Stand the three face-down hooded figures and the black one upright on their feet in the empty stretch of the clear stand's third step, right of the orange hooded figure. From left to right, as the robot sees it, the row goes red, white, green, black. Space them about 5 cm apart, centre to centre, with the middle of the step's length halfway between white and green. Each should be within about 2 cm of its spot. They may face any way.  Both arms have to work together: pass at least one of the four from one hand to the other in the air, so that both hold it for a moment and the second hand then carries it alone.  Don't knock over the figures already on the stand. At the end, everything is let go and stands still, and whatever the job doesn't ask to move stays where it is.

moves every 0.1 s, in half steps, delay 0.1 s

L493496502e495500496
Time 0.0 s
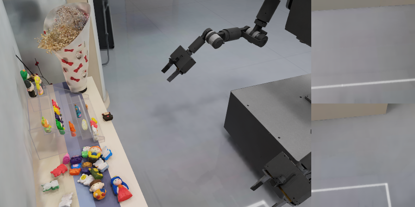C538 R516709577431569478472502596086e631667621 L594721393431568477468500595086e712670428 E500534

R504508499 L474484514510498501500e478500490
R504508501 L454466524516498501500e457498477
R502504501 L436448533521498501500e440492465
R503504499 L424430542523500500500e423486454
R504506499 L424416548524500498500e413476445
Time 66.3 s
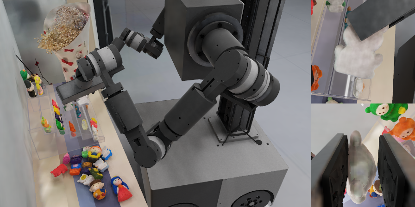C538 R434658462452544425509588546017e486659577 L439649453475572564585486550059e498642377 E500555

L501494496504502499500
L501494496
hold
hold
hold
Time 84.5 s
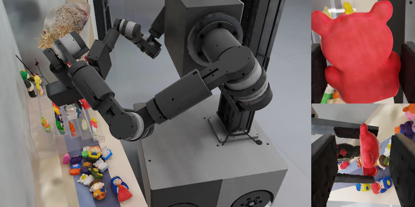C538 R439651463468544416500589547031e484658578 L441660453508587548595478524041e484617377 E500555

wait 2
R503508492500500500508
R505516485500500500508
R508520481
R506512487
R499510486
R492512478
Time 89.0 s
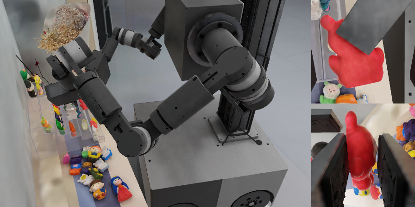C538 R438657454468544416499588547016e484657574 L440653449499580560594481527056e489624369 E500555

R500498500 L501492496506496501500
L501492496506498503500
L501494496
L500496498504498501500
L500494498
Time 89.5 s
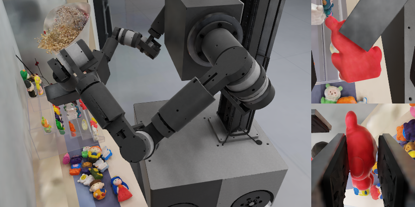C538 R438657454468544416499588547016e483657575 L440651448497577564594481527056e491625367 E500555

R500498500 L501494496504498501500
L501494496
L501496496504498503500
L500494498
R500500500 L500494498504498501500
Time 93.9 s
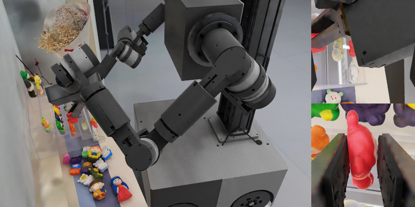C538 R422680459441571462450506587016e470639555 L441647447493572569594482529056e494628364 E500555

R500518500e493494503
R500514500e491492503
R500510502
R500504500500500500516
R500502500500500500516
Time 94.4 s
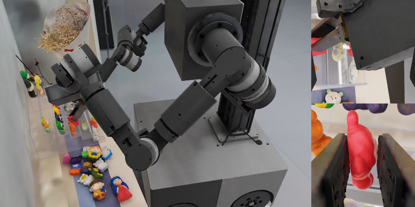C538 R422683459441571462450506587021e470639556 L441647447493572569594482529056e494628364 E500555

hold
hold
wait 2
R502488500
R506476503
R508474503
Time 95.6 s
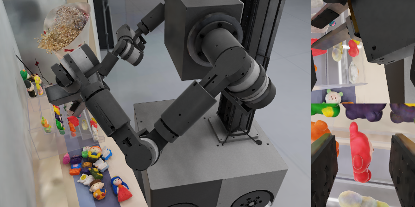C538 R424677461441571462451505587031e468637556 L441647447493572569594482529056e494628364 E500555

R506474503
R504486501
R503490509
R502486521
R502484523
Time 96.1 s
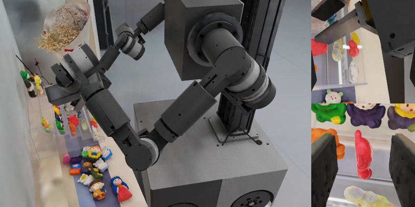C538 R425671462441571462450506587031e467636556 L441647447493572569594482529056e494628364 E500555

R500486522
R500486524
R500486524
R500488520
R500488520
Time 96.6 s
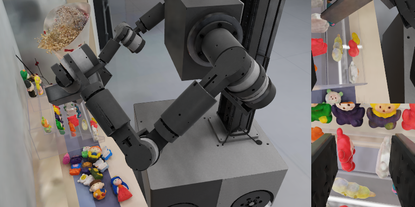C538 R426667468441571462450506587031e465636561 L441647447493572569594482529056e494628364 E500555

R500484522
R500484524
R500486524
R500486522
R500486522e505510507
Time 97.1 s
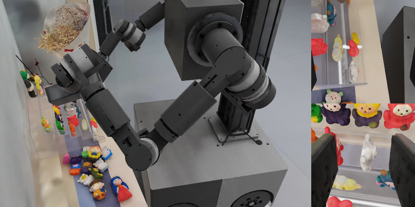C538 R426663475441571462450506587031e464637565 L441647447493572569594482529056e494628364 E500555

R500486520e507512505
R500486520500500498539
R500486522500500500539
R502488525500500500515
R502486523
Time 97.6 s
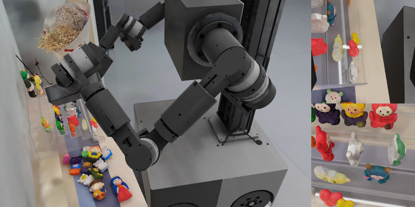C538 R426659480441571462450506587070e464638568 L441647447493572569594482529056e494628364 E500555

R500486522e508510503
R500486522e509514504
R502486521
R500492510
hold
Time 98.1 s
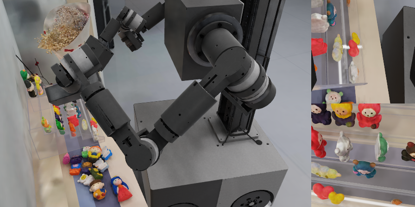C538 R426655486441571462450506587070e465639570 L441647447493572569594482529056e494628364 E500555

hold
hold
hold
hold
hold
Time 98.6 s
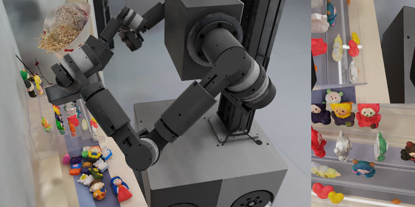C538 R426655486441571462450506587070e465639570 L441647447493572569594482529056e494628364 E500555

hold
hold
hold
hold
hold
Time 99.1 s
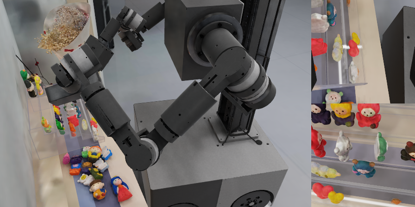C538 R426655486441571462450506587070e465639570 L441647447493572569594482529056e494628364 E500555

hold
hold
hold
hold
hold
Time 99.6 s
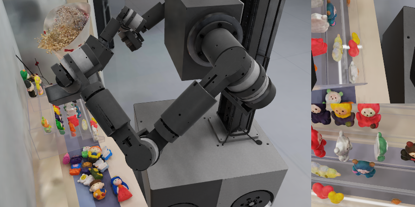C538 R426655486441571462450506587070e465639570 L441647447493572569594482529056e494628364 E500555

done
